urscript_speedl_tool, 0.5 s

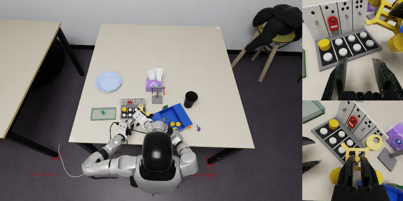R -49 948 430, -36 54 76, 68 -40 61, 9. L -117 1006 399, 35 35 87, 93 0 -37, 39. Camera 1077, 1 87 48, 100 -1 0

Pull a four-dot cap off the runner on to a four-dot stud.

speedl(in_tool([-0.001, 0.000, 0.000, 0.00, 0.00, 0.00]), a=5) # right
rq_move(255) # right
speedl(in_tool([-0.001, 0.078, -0.055, -0.01, 0.36, 0.04]), a=5) # left
rq_move(119) # left
